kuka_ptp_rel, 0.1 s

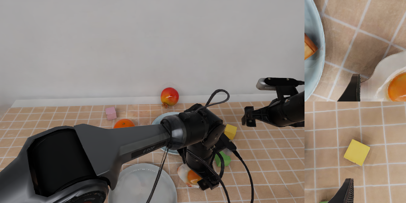R joints -2 90 -55 1 31 0, 376 -302 136, 50 -1 -87, -1 -100 0, 96. L joints -56 132 -106 0 62 10, 270 -104 41, 4 -10 -99, -91 -40 0, 77. Camera 18 22 544, 73 -1 -68, -1 -100 1

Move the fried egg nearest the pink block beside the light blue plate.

R: GRIP(96.8)
L: PTP_REL {A1 0.00, A2 0.41, A3 -0.29, A4 0.00, A5 -0.12, A6 0.01}
L: GRIP(72.2)
